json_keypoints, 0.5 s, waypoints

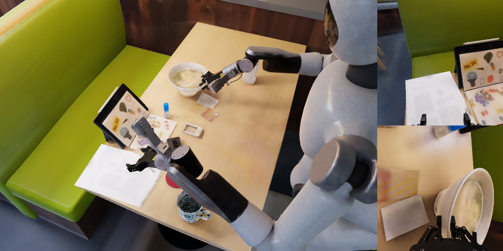R 515 -291 88, 73 7 -68, 68 -19 71, 15. L 564 217 160, 80 -16 -57, -19 -98 1, 69. Camera 184 667 987, 25 -60 -76, -92 -39 0
{"right": {"points": [428.1, -299.7, 169.9, 503.4, -287.6, 75.7, 527.1, -294.1, 100.1]}, "left": {"points": [467.3, 235.9, 228.2, 555.5, 172.9, 160.2, 572.2, 260.7, 159.1]}}

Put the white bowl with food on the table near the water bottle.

{"right": {"points": [430.2, -300.2, 192.5, 511.9, -289.7, 104.6, 525.3, -293.5, 118.9]}}
